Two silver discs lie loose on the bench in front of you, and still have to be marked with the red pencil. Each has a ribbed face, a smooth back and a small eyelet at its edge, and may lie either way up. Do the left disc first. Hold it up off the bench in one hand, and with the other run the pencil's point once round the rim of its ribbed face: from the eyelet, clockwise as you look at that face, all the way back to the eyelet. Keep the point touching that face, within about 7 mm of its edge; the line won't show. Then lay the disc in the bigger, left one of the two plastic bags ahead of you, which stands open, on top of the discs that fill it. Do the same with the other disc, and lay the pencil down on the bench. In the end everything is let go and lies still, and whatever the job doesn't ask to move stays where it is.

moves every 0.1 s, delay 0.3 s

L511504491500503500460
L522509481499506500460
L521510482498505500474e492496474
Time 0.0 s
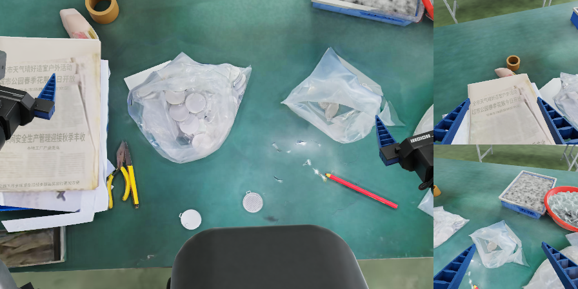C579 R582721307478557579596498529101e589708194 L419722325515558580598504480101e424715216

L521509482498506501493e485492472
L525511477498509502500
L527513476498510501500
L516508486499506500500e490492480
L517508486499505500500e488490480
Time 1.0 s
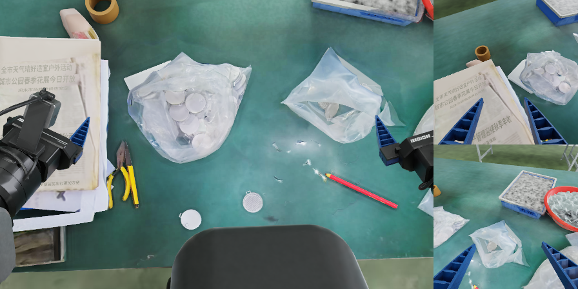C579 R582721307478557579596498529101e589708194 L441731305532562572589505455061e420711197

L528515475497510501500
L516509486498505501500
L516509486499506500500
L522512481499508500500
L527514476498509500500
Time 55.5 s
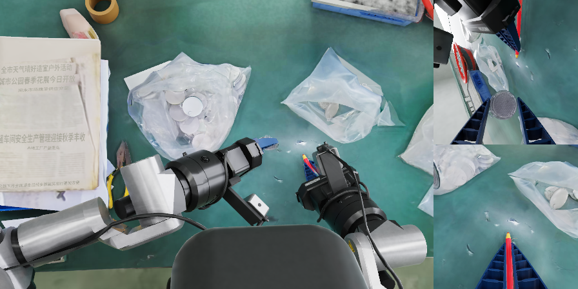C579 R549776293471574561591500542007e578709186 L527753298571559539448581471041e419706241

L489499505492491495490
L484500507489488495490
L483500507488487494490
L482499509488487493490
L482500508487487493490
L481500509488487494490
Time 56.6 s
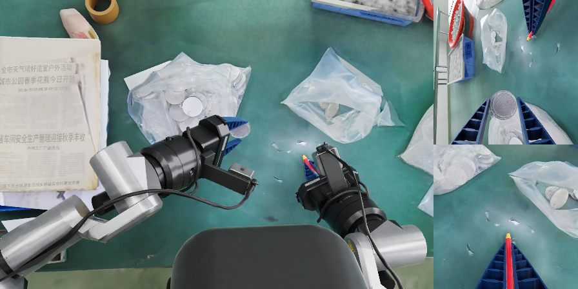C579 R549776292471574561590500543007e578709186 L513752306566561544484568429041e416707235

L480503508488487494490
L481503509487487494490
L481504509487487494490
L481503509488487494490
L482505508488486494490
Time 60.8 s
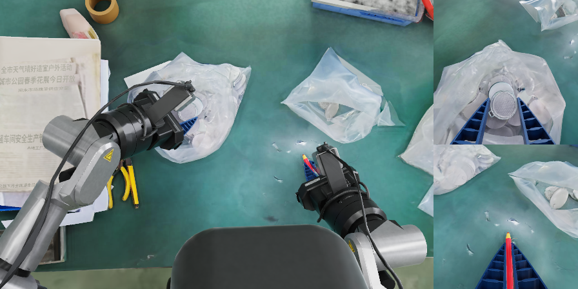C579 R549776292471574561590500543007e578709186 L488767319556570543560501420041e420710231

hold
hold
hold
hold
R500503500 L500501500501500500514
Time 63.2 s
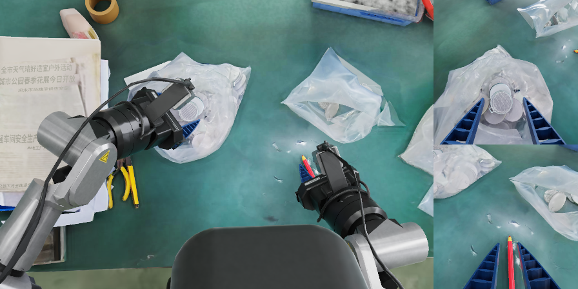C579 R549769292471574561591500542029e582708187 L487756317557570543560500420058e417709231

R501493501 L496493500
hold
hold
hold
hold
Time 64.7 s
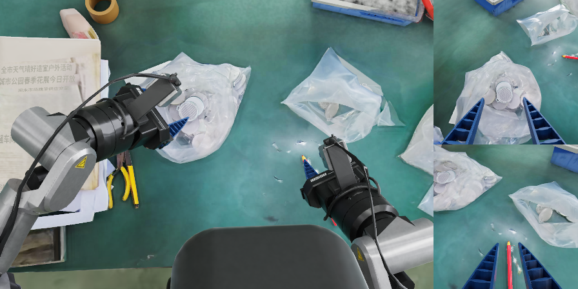C579 R549759293471574561591500542029e584706186 L483746315557570544560501420058e412706230

done
